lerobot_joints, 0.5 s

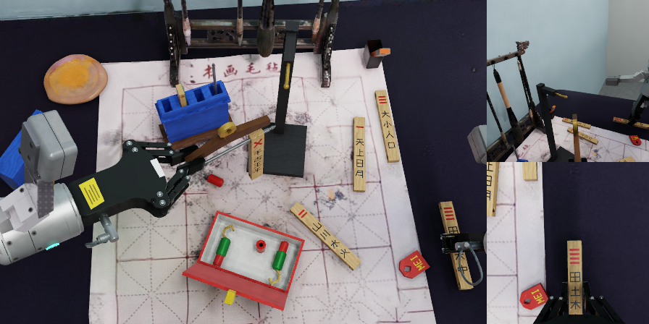R joints 63 70 -89 -116 127 31 -57, 369 -271 33, 27 1 -96, 2 -100 -1, 18. L joints -99 71 125 -114 -76 -13 -18, 427 92 244, 44 -87 -23, -90 -45 -1, 8. Camera 164 52 808, 41 -3 -91, -6 -100 0
{"right_j1.pos": 62.9, "right_j2.pos": 69.6, "right_j3.pos": -88.7, "right_j4.pos": -115.8, "right_j5.pos": 126.6, "right_j6.pos": 30.9, "right_j7.pos": -56.7, "right_grip.pos": 24, "left_j1.pos": -99.3, "left_j2.pos": 71.3, "left_j3.pos": 124.9, "left_j4.pos": -114.3, "left_j5.pos": -76.1, "left_j6.pos": -13.1, "left_j7.pos": -17.6, "left_grip.pos": 11}

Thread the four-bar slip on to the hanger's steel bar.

{"right_j1.pos": 59.4, "right_j2.pos": 71.2, "right_j3.pos": -89.9, "right_j4.pos": -126.6, "right_j5.pos": 105.7, "right_j6.pos": 15.4, "right_j7.pos": -50.5, "right_grip.pos": 0, "left_j1.pos": -99.3, "left_j2.pos": 71.3, "left_j3.pos": 124.9, "left_j4.pos": -114.3, "left_j5.pos": -76.1, "left_j6.pos": -13.1, "left_j7.pos": -17.6, "left_grip.pos": 0}
